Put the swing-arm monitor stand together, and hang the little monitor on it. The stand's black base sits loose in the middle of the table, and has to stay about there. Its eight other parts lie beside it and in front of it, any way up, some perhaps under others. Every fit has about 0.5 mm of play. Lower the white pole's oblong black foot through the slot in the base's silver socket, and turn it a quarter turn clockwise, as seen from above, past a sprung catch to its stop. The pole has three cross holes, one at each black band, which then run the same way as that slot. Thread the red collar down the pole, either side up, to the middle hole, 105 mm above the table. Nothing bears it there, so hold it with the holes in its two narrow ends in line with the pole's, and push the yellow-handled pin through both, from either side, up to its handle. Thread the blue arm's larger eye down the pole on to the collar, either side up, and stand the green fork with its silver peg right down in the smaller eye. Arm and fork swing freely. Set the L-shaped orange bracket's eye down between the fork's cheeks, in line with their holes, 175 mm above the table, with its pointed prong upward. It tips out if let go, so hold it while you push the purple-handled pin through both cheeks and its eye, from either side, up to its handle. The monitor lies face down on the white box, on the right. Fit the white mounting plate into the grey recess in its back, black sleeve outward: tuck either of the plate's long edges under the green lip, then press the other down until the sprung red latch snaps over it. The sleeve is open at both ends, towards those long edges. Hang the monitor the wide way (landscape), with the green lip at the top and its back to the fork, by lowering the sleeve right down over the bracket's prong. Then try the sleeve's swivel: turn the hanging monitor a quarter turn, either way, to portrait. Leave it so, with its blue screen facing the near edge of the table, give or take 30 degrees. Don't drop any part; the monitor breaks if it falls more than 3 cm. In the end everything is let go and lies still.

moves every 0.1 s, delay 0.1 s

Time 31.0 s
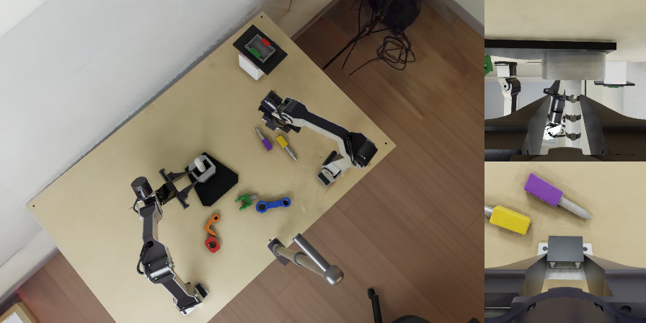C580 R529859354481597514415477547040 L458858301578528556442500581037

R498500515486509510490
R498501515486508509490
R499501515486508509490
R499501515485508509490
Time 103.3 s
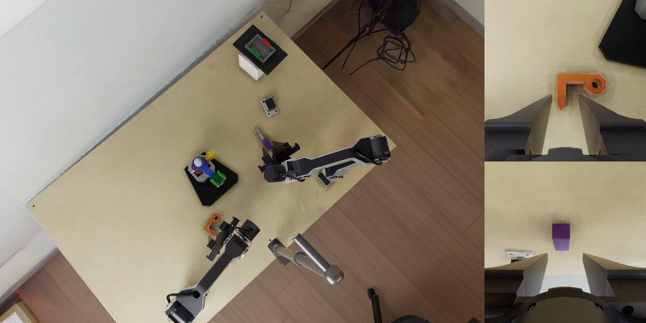C580 R525864333459564565415500447042 L474863252456585528555502583034

L499503496500500498500
L499504494
L499502496
hold
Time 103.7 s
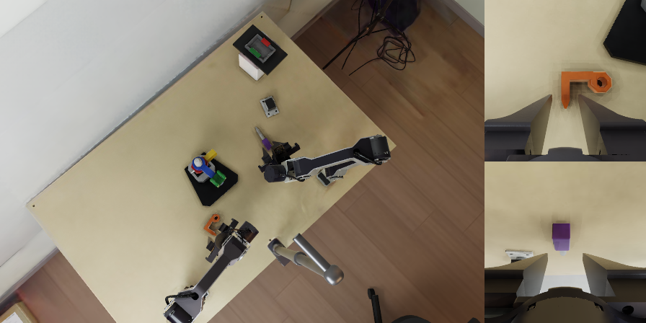C580 R525864333459564565415500447042 L474865250457586527555501583034

hold
L502499500
L502499500
hold
hold
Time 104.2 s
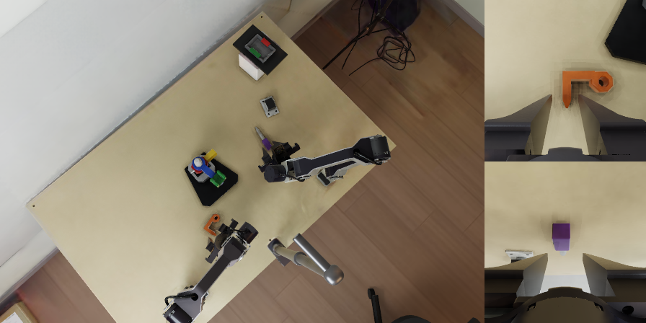C580 R525864333459564565415500447042 L474865250457586527555501583034

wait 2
R502507500 L496507503499500500500
R504513500 L494512505
R505514500 L492513504
R502512503 L492512501
R499509505 L493511501
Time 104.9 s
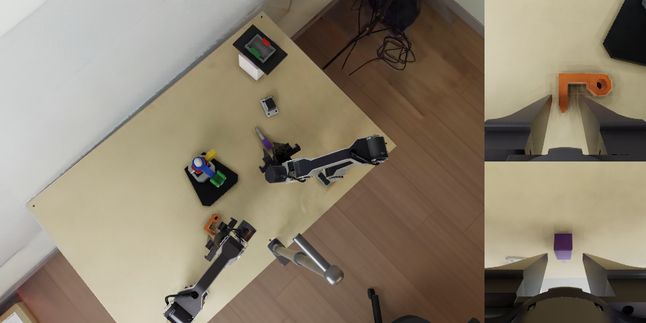C580 R525868333459564565415499447042 L473867251459587529556499583034

R498508506 L494510501
R499507505 L495508501
R499507505 L495506500
R499507505 L495505500
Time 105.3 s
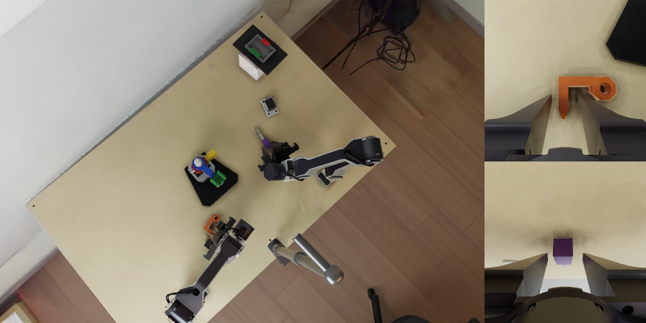C580 R524870334459563566415499447042 L472870252459587528556499583034

R499505504 L496505500
R499504503 L497504500
R499504503 L497503500
R500503502499500499465 L497502500499500501466
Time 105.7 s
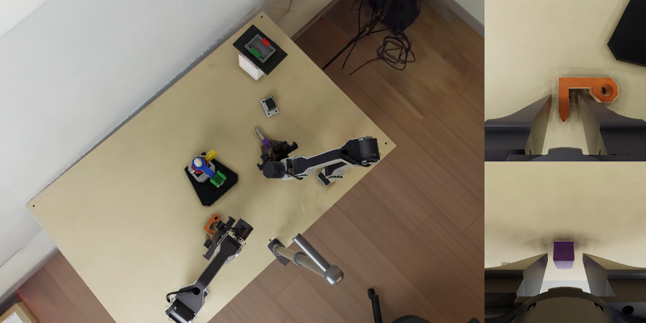C580 R524872336459563566415499447042 L471871252459587528555499583034

R501502501499500499465 L497502499499500501466
R500501500500500499478 L497502499499500501481
R500501500500500499487 L498502499499500501489
R500501500500500499487 L498501499499500501489
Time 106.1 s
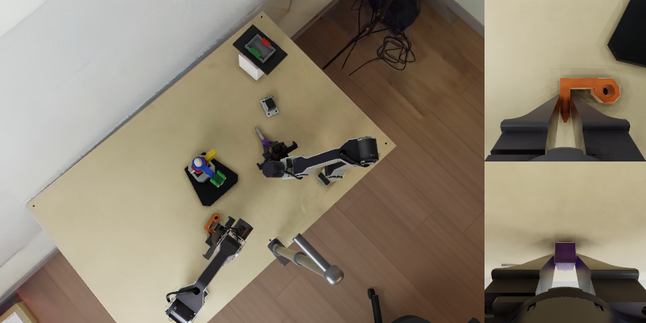C580 R524872336459563566415499447022 L471871252459587528556499583012

R500501500500500499487 L498501499499500501489
L498501499
L499501499
hold
hold
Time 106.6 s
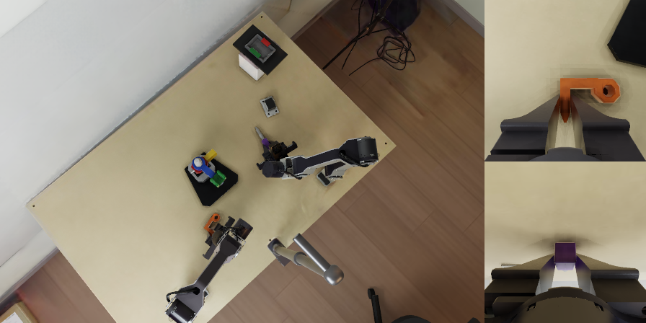C580 R523872336459563566415500447022 L471871252459587528556500583012

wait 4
R500492500 L500490500
R500485500 L500478500
R497475499500495501490 L504466505501497494490
R490467498500491504490 L509459512504493488490
R487468498500487506490 L510457516506490484490
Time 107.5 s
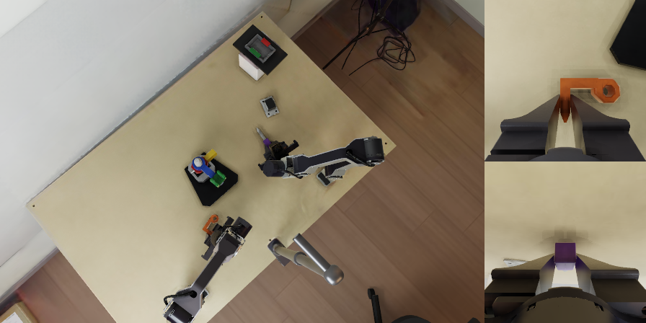C580 R525869335460567563418505443022 L471865252459588523553502585012

R486473497500483506490 L510458516506489483490
R487477497500483506490 L509458516506489482490
R488478497500483506490 L509458516506489482490
R489478498500483505490 L508458516506488483490
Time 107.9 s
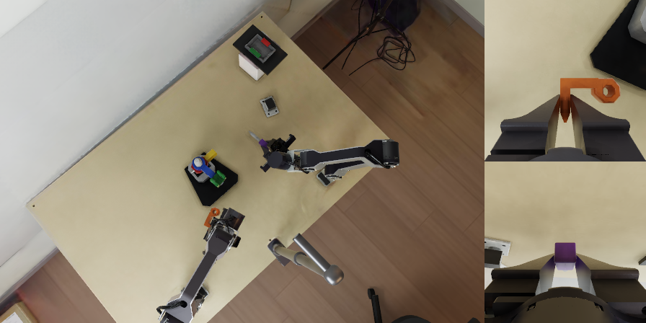C580 R520862333445568549435503424022 L474852256476595522540489591012

R489478498500483505490 L508458515505488483490
R489478498501483505490 L508458515505489483490
R489477499501483505490 L508458515505489483490
R489477499501484505490 L508458514505489483490
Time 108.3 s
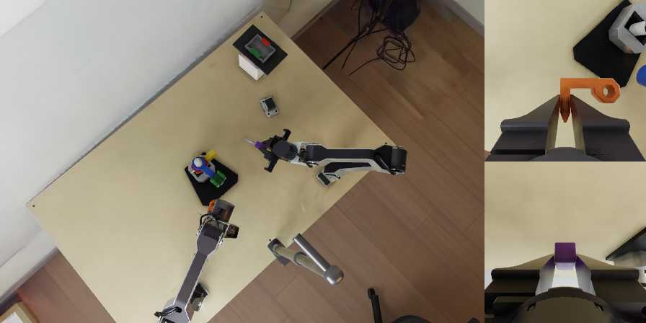C580 R517858330433568531459501409022 L477838261494597523521479595012

R489477499502484504490 L507459514505488484490
R489478498502483503490 L507460514505488484490
R489479499501483503490 L507462514504489484490
R489480499501483503490 L507468513504489484490
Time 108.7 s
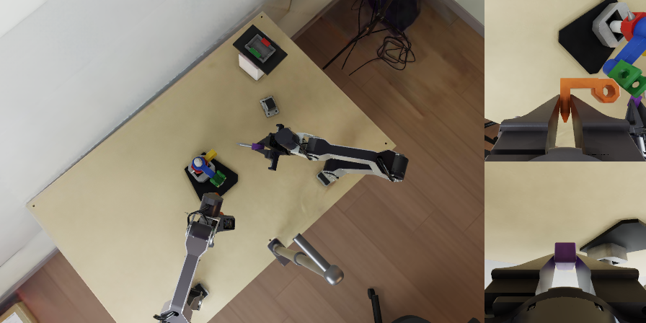C580 R513852327426566512484500401022 L480824266512595528500472596012

R489482499501483502490 L507473513504489484490
R489482499501483501490 L506480512504489484490
R490483500501483501490 L506485513504489484490
R490483500501483501490 L506490513504489484490
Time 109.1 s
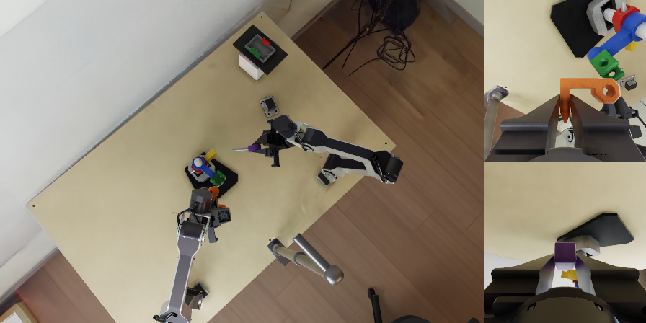C580 R510847325425565494508499400022 L482817270526591532482472594012

R489484500501483501490 L507494512504490484490
R489484499501483501490 L506495510504490484490
R489485499501483501490 L506494509504489484490
R489485499501483501490 L506494509504489484490
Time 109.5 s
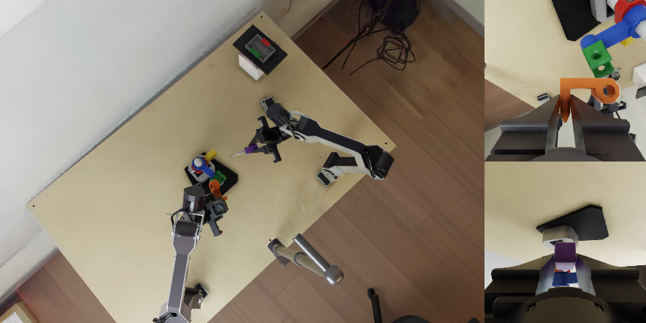C580 R507841322429565472537500407022 L485816276542581541459476588012

R489485499500482501490 L507494510504490484490
R489485499500482500490 L506494509504490485490
R488486500500483500490 L506494509504490485490
R488487500500484501490 L506494509504490484490
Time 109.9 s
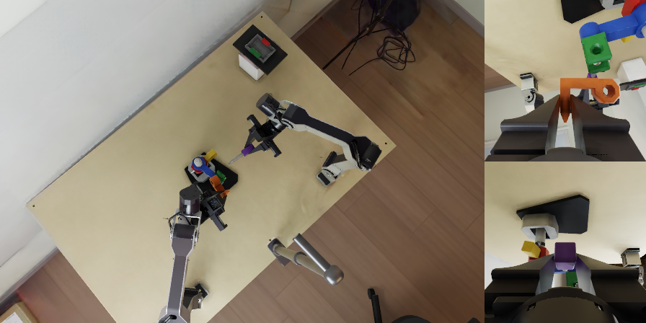C580 R504836320439564453560499420022 L487815281551570551441485580012

R490489500501486500490 L507494509504490484490
R490491498501490500490 L506494507504491486490
R489492496501492501490 L506494505504492488490
R492495496501495501490 L505494502503496492490
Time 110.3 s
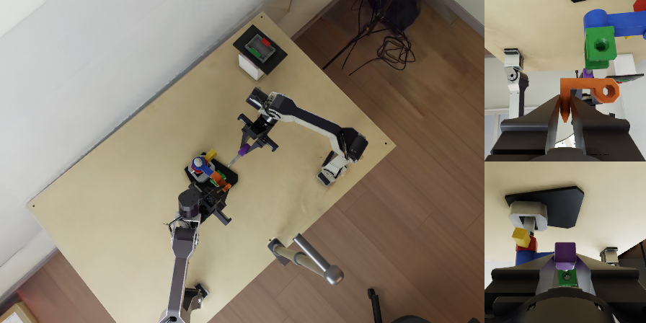C580 R501832319448564443573499432022 L489815286556557560428496569012

R493497496 L503497500503498495490
R494498496 L504498501502498495490
R493497495 L504499500502498496490
R495497498 L503500499502499498490
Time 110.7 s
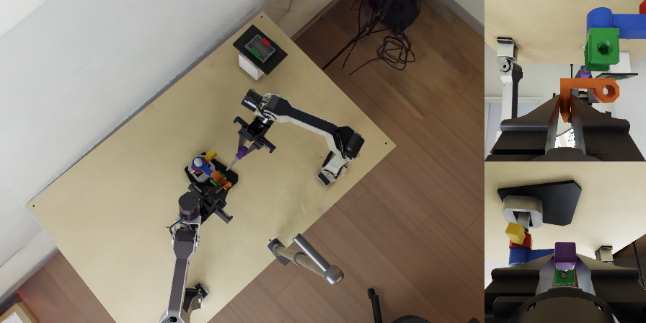C580 R499832316451564441575497434022 L490816287556552564425501566012

R497497500502500502490 L503501498
R498497502 L503501498
R498498502502500502490 L503498498
R498498503 L503496499
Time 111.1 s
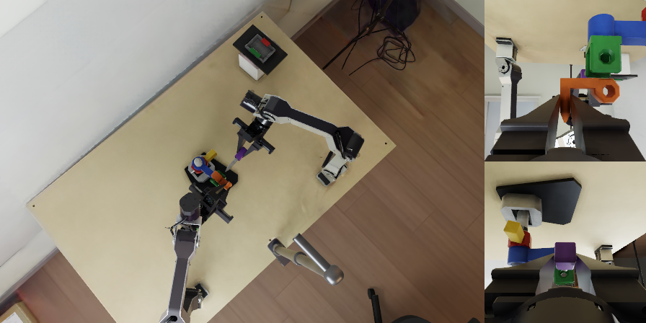C580 R499832316451564440576497435022 L490819287556552564424501565012

R498498502 L502493499
R498498502 L502493499
R499498501 L502494499
L502493499
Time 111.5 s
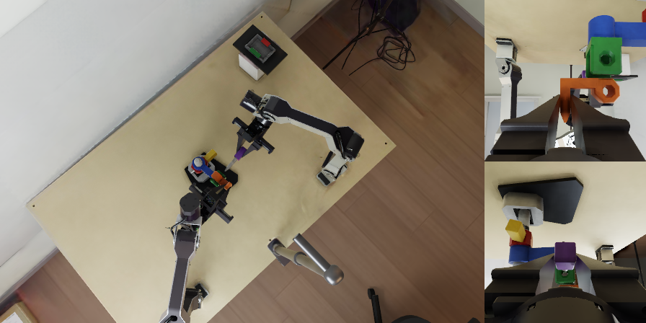C580 R498832316450564441576498435022 L490819287557552564424501565012

L502494499
L501497499
L501498500
hold
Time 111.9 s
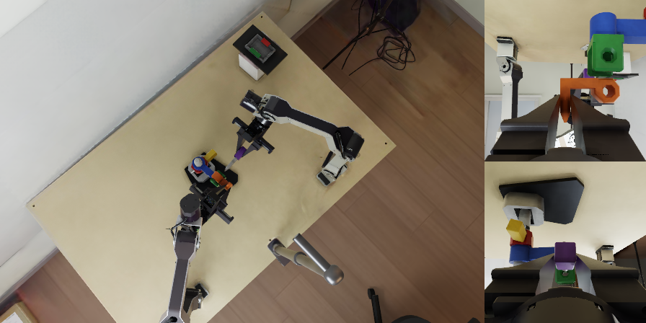C580 R498832316450564441576499435022 L490818287557551565424501566012

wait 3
L500502499
L500505499
L500506498500501499490
L500509498
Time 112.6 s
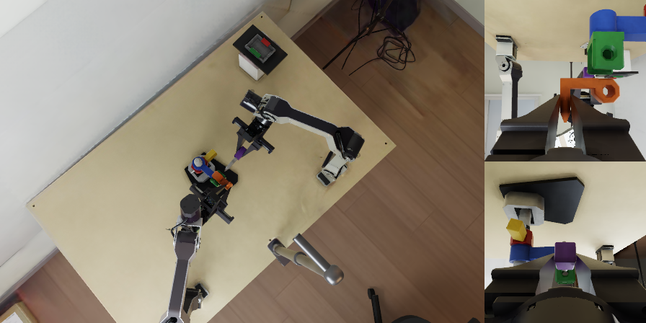C580 R498831316450564441576499435022 L490818287557550565424500566012

L500510499
L500509499
L500509499
L500510499
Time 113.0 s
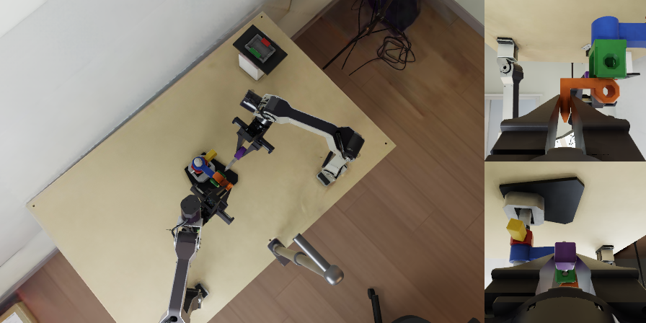C580 R498831316450564441576499435022 L491820287558549565425500566012

L499509499
L499510499
L500511500
L500510500
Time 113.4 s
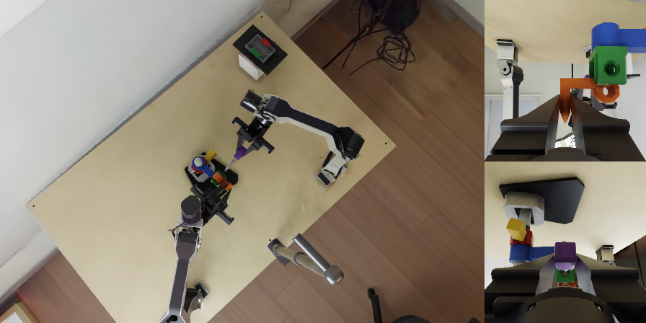C580 R498831316450564441576499435022 L491822286558549565425500566012

L500511499
L499512499
L499511499
L500511499
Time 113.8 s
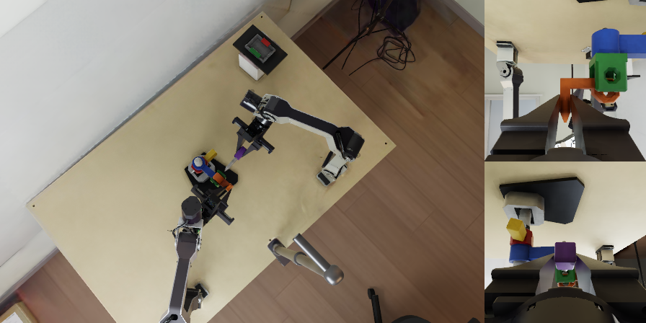C580 R498831316450564441576499435022 L491825286558549565425500566012

L500511500
L500511500
L499512499
L499512499
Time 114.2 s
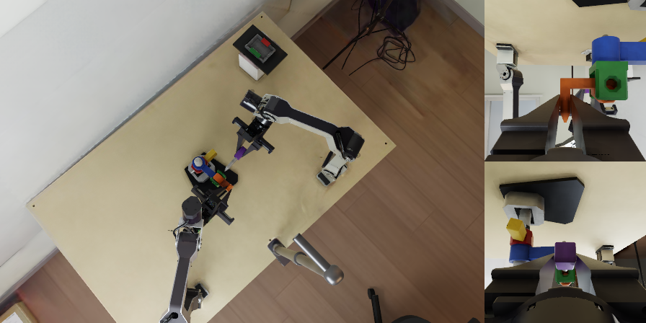C580 R498831316450564441576499435022 L491827286558549566425500566012

L500511499
L499511499
L500500500500500500490
hold
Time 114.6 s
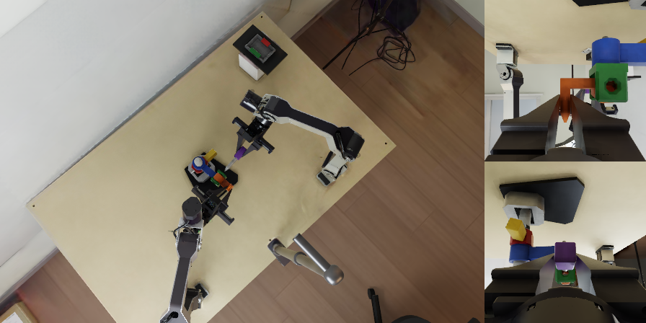C580 R498831316450564441576499435022 L491827287558547566425499566012

hold
L499503500
L497504498497499501490
L495503497495499501490
L498502497496499501490
L500500499
